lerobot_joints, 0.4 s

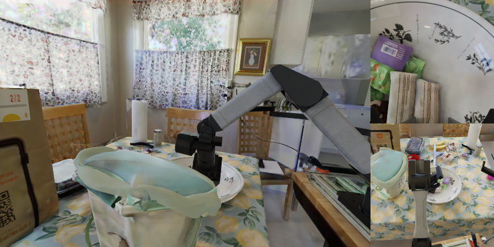R joints -10 137 96 -46 35 83, 425 -137 43, -6 -57 -82, -100 8 2, 50. Camera 423 456 405, 14 -97 -22, -99 -16 5
{"j1.pos": -10.0, "j2.pos": 137.0, "j3.pos": 95.5, "j4.pos": -45.9, "j5.pos": 35.1, "j6.pos": 83.5, "grip.pos": 67}

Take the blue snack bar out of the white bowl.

{"j1.pos": -9.9, "j2.pos": 138.6, "j3.pos": 95.1, "j4.pos": -44.0, "j5.pos": 35.1, "j6.pos": 83.7, "grip.pos": 71}
